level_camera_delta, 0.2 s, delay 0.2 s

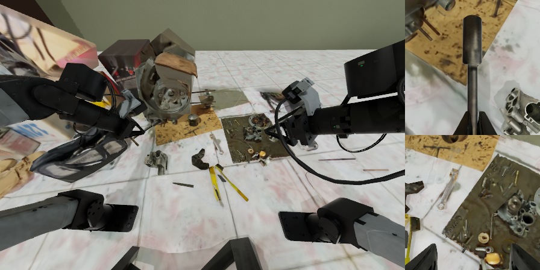R 209 251 231, -45 71 54, 78 1 63, 58. L -234 316 276, 33 86 38, 76 -1 -65, 7. Camera 464, -1 78 63, 100 2 0

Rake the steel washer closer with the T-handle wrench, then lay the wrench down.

R433515492514470513490 L552484488503548495493
